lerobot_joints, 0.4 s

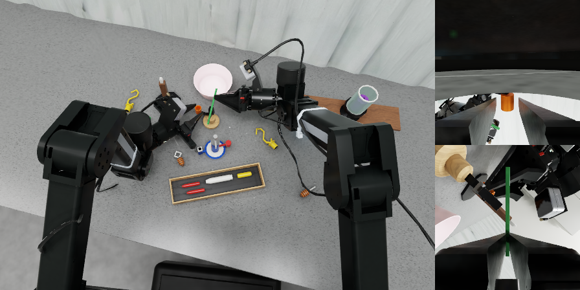R joints 14 151 103 14 -70 13, 506 39 115, 5 98 -19, -67 17 72, 4. L joints -6 149 60 79 37 8, 494 100 53, 72 -68 -18, 69 73 1, 31. Camera 133 12 743, 36 2 -93, 11 -99 2
{"right_j1.pos": 13.5, "right_j2.pos": 150.7, "right_j3.pos": 103.0, "right_j4.pos": 14.4, "right_j5.pos": -70.0, "right_j6.pos": 13.0, "right_grip.pos": 4, "left_j1.pos": -5.9, "left_j2.pos": 148.6, "left_j3.pos": 59.7, "left_j4.pos": 78.8, "left_j5.pos": 37.0, "left_j6.pos": 7.8, "left_grip.pos": 37}

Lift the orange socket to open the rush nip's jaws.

{"right_j1.pos": 13.5, "right_j2.pos": 150.7, "right_j3.pos": 103.0, "right_j4.pos": 14.4, "right_j5.pos": -70.0, "right_j6.pos": 13.0, "right_grip.pos": 2, "left_j1.pos": -6.3, "left_j2.pos": 149.2, "left_j3.pos": 61.1, "left_j4.pos": 78.0, "left_j5.pos": 36.3, "left_j6.pos": 7.5, "left_grip.pos": 31}
